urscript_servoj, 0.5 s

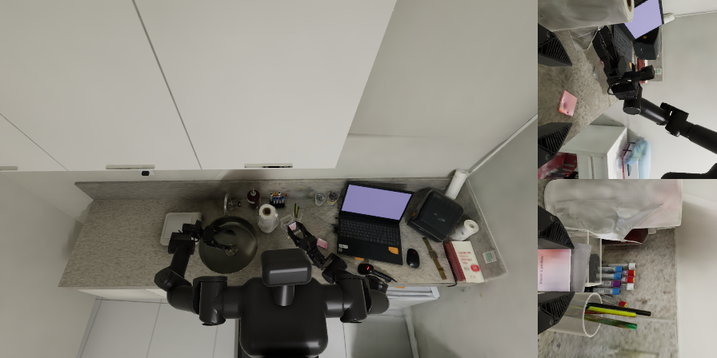R joints -11 -40 60 -83 -33 -29 -13, 456 -94 70, 85 49 -17, 50 -86 0, 48. L joints -19 46 -29 -61 44 -29 -101, 334 230 160, -20 -96 -17, -98 21 0, 64. Camera -112 36 1460, 54 0 -84, -1 -100 -1
servoj([-0.1869, -0.6997, 1.0397, -1.4432, -0.5703, -0.4981, -0.2295]) # right
rq_move(136) # right
servoj([-0.3261, 0.8103, -0.5112, -1.0587, 0.7668, -0.5109, -1.7585]) # left
rq_move(96) # left

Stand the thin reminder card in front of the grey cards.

servoj([-0.1869, -0.6990, 1.0392, -1.4420, -0.5703, -0.4977, -0.2283]) # right
rq_move(104) # right
rq_move(93) # left
